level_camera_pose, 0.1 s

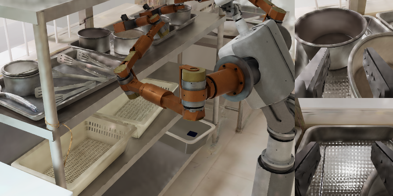R -48 638 2254, -78 31 55, 57 -4 82, 40. L -143 617 1962, -62 37 69, 74 0 67, 25. Base. Camera 771, 0 46 89, 100 0 0
R488659814422531555557496582040 L464654741438537569574500567025 B500500500

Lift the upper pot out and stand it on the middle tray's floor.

L465652732438537569574500567024
